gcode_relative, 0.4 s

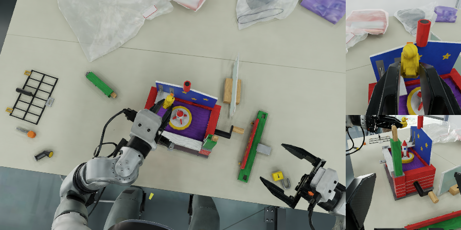R 233 -220 193, 44 89 -13, 90 -44 -1, 82. L 321 31 183, 92 -33 -22, -34 -94 -1, 17. Camera 141 -16 837, 24 4 -97, 17 -98 0

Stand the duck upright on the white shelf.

T1 G91 G1 X0.0 Y0.0 Z0.0 A0.0 B0.0 C0.0 S82.5
T2 G91 G1 X-0.5 Y-3.8 Z-6.4 A-0.4 B-0.8 C-0.6 S0.0
